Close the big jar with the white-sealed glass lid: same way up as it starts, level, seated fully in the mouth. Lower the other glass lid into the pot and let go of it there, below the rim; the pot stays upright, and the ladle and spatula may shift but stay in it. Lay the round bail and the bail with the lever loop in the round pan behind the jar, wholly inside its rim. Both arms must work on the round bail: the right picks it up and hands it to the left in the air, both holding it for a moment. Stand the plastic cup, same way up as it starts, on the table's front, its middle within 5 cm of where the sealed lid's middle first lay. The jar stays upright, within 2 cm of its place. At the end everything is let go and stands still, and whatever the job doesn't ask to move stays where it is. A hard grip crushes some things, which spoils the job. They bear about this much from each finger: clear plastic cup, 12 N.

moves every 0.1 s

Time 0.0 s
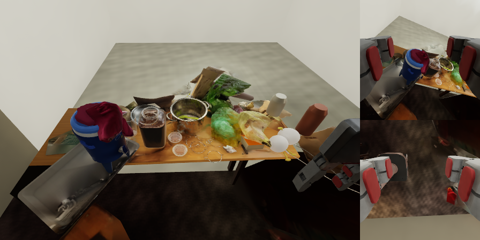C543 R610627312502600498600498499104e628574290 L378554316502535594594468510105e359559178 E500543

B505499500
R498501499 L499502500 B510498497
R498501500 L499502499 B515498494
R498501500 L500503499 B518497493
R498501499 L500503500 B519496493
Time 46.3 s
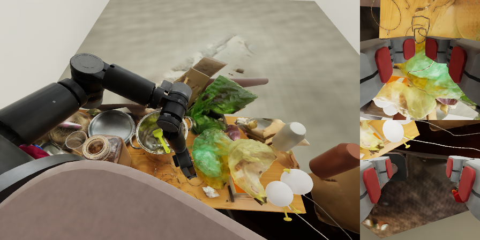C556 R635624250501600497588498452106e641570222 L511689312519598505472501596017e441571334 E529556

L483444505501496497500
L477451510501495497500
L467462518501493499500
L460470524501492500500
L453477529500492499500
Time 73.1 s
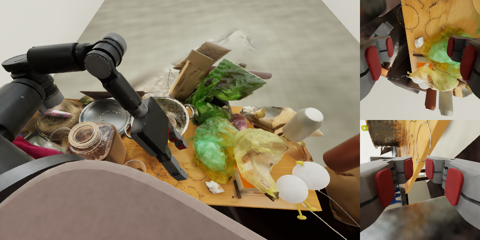C556 R519691262435535567525594476026e619613164 L505650306545587481504519598106e401573336 E529556

R500503500e500505500 L500503500e500503500
R500503500e500504500 L500502500e499503500
R500503501e500504500 L500503500e500503500
R500503500e501505499 L500503500e500503501
R500503500e501506499 L500503500e500503501
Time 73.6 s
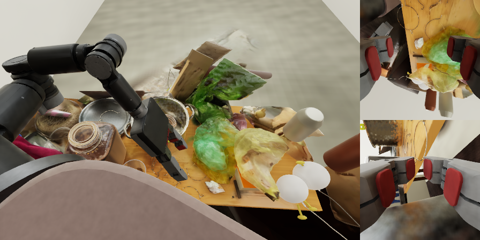C556 R519692262434535567525594475026e619613165 L505650305545587481504519598106e401573336 E529556

R500503500500500500505e502506499 L500502500e500503502
R500503500e501505500 L500503500e500503501
R500503500e500504500 L500503500e500503500
R500503500500500500507e500504499 L500503500e500503500
R500502500e501505499 L500502500e500503501
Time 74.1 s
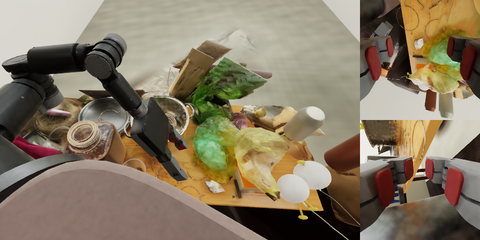C557 R516690260437535569524594475025e613612159 L503649304545587480508519598106e401572338 E529556

R500502500e502505499 L500502500e500503501
R500503500e500505500 L501503500e500503500
R500503500e500504500 L500503500e500503500
R500503501e500504500 L500503500e499503500
R500502500e501504499 Le500502501
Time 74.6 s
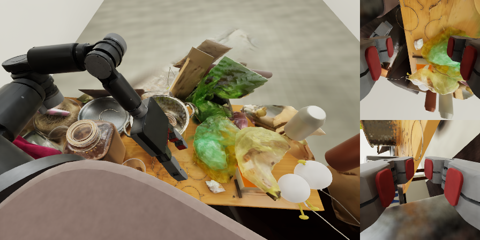C557 R516691259437535569524594474027e613612159 L504649304545587480508519598106e401572338 E529556

Re501503499 Le500501501
Re502503499 Le500501501
Re501503499 Le500501501
R500500501500500500505e501503499 Le500501501
hold
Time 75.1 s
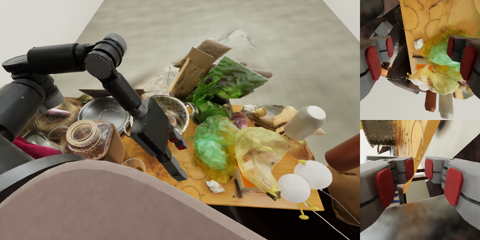C557 R516691259437535569524594475023e613612159 L504649304545587480508519598106e401572338 E529556

hold
R500500500500500500507
hold
hold
R500501500500500500505
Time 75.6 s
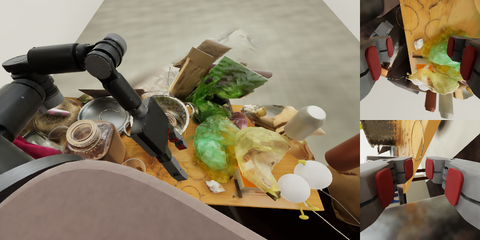C557 R516691259437535569524594475029e613612159 L504649304545587480508519598106e401572338 E529556

hold
hold
R500500500500500500505
hold
hold
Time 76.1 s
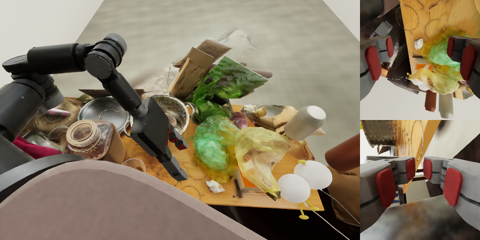C557 R516691259437535569524594475024e613612159 L504649304545587480508519598106e401572338 E529556

hold
hold
hold
hold
R500500500500500500506
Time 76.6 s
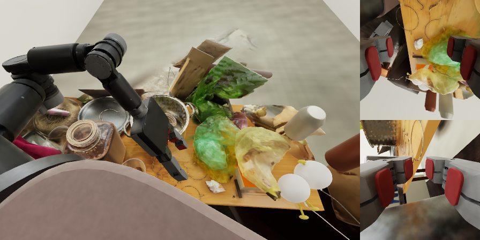C557 R516691259437535569524594475028e613612159 L504649304545587480508519598106e401572338 E529556

hold
hold
R500501500500500500507
hold
hold
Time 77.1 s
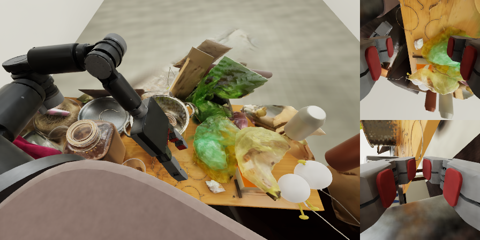C557 R516691259437535569524594474025e613612159 L504649304545587480508519598106e401572338 E529556

R500500500500500500505
hold
hold
hold
hold
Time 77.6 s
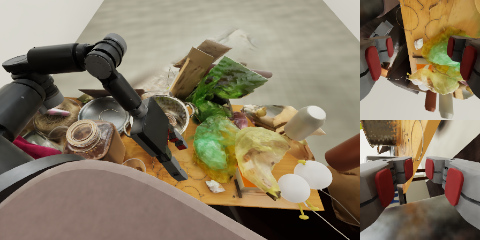C557 R516691259437535569524594475026e613612159 L504649304545587480508519598106e401572338 E529556

hold
hold
hold
hold
hold
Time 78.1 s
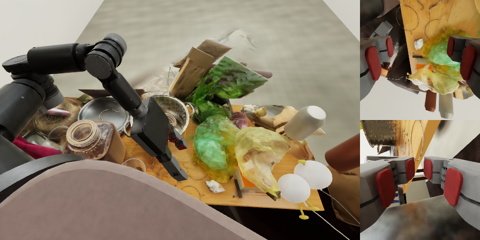C557 R516691259437535569524594475026e613612159 L504649304545587480508519598106e401572338 E529556

R501500500500500500505
hold
hold
R500500500500500500507
hold
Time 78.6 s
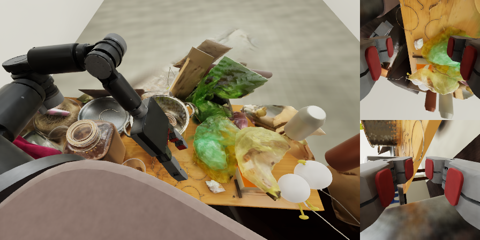C557 R516690260437535569524594475025e613612159 L504649304545587480508519598106e401572338 E529556

hold
R500501500500500500506
hold
hold
hold
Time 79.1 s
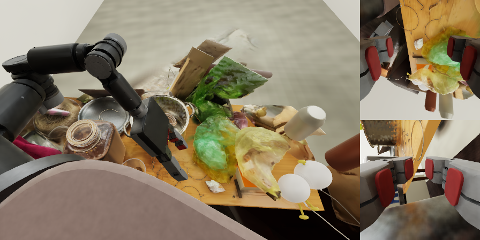C557 R516691260437535569524594475029e613612159 L504649304545587480508519598106e401572338 E529556

hold
hold
hold
hold
hold
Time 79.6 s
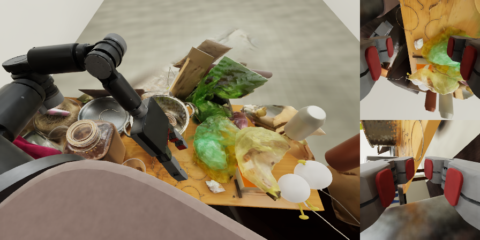C557 R516691260437535569524594475023e613612159 L504649304545587480508519598106e401572338 E529556

hold
R500500500500500500506
hold
hold
R500500500501500500506
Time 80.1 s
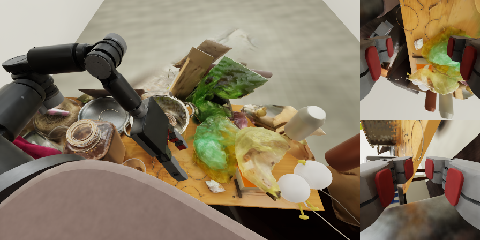C557 R516691260437535569524594475029e613612159 L504649304545587480508519598106e401572338 E529556

hold
hold
R500500500500500500505
R496504507
R493507514
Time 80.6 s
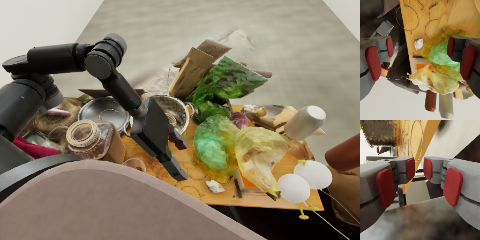C557 R515692261437535569524594475024e611613160 L504649304545587480508519598106e401572338 E529556

R491507518
R491507517
R491506514e482508505
R491505511e482507502
R491505509500500501506
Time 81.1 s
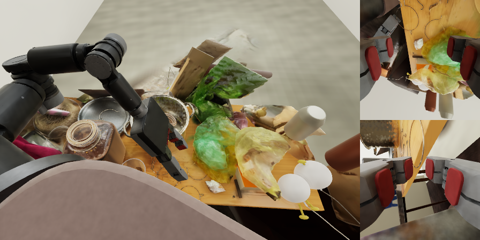C557 R510695269437535569524594475029e604616164 L504649304545587480508519598106e401572338 E529556

R492504509
R495502505e490503500
R498500502500500500507e492501496
hold
hold
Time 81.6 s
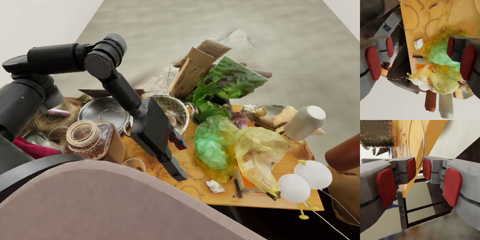C557 R509696271436534569523594475025e602617166 L504649304545587480508519598106e401572338 E529556

hold
hold
hold
hold
hold
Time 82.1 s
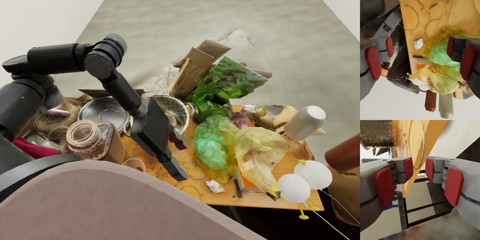C557 R509696271436534569523594475026e602617166 L504649304545587480508519598106e401572338 E529556

hold
hold
R500501500500500500505
hold
hold
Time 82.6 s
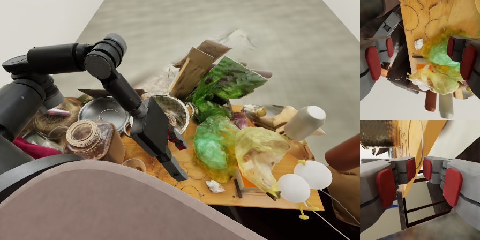C557 R509696270436534569523594475026e602618166 L504649304545587480508519598106e401572338 E529556

R500500500501500500506
hold
hold
R500500500500500500507
hold
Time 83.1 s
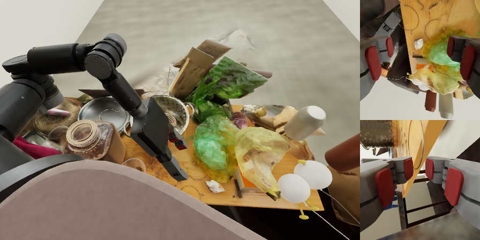C557 R509696270436534569523594475025e601618166 L504649304545587480508519598106e401572338 E529556

hold
hold
hold
hold
hold
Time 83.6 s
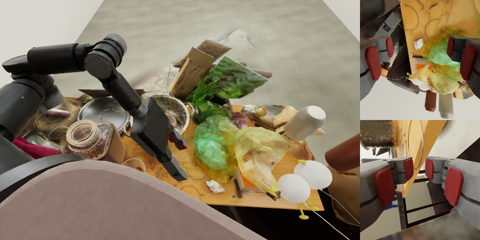C557 R509696270436534569523594475029e601618166 L504649304545587480508519598106e401572338 E529556

hold
hold
hold
hold
hold
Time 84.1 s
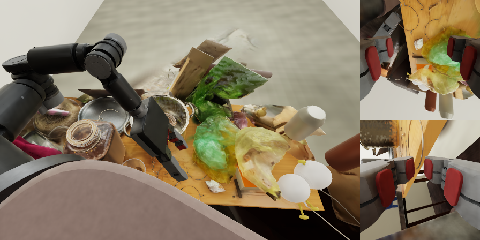C557 R509696270436534569523594475023e601618166 L504649304545587480508519598106e401572338 E529556

hold
R500501500500500500506
hold
hold
R500500500500500500506
